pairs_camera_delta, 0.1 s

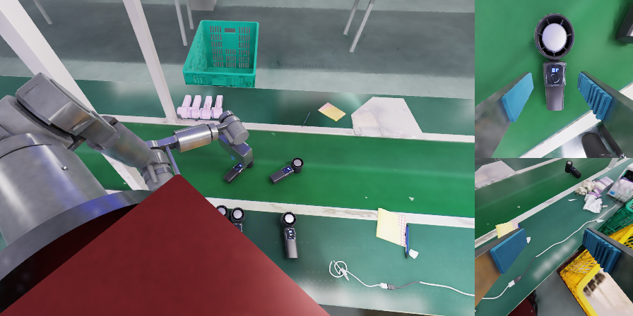R 660 339 547, 55 -4 84, 70 57 -43, 74. L 6 14 961, 13 46 88, 70 58 -41, 57. Base. Head 43 56. Camera 881, -1 -57 -82

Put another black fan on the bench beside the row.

R: position x=+0 y=+0 z=+0 | L: position x=-1 y=+0 z=+4 rotation rx=+0.1 ry=-0.2 rz=-0.2 grip=+1 | base forward=+0 left=+0 turn_left=+0.0 | head pan=-0.2 tilt=-0.1
